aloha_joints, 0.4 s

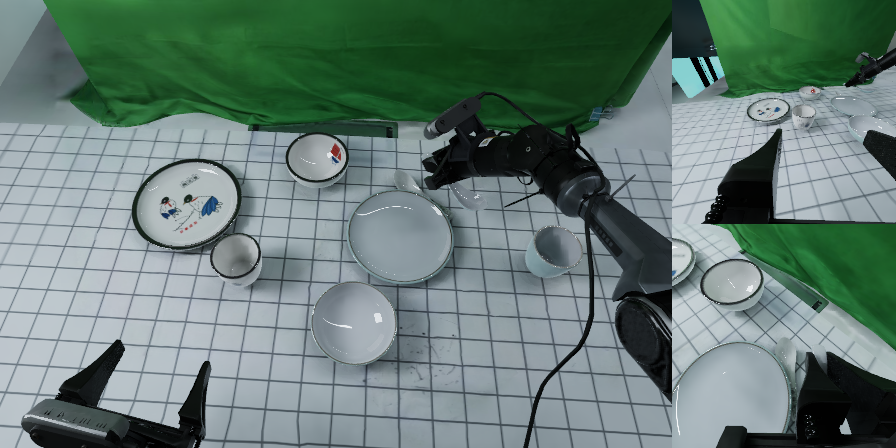R joints 16 137 -111 29 29 -51, 563 -65 70, 48 46 -74, 71 -70 3, 16. L joints -7 0 2 3 16 0, 176 273 158, 96 -13 -25, -14 -99 -5, 99. Camera 85 63 676, 49 4 -87, 8 -100 0
[-0.129, 0.000, 0.029, 0.054, 0.282, 0.005, 1.00, 0.284, 2.387, -1.934, 0.508, 0.511, -0.888, 0.16]

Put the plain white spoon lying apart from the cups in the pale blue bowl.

[-0.129, 0.000, 0.029, 0.054, 0.282, 0.005, 1.00, 0.564, 2.207, -1.596, 0.728, 0.069, -0.860, 0.00]
